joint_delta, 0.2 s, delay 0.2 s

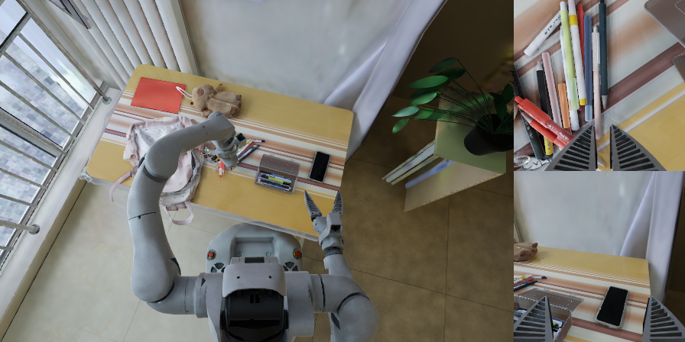R joints -128 3 9 -162 5 -16 6, 335 -265 198, 93 -1 -38, 0 -100 1, 119. L joints -47 16 126 -71 -108 61 -2, 515 109 27, 0 0 -100, -75 -66 0, 18. Camera 52 2 1277, 33 -1 -94, -1 -100 1

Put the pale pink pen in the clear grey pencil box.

L497485531509491477491501
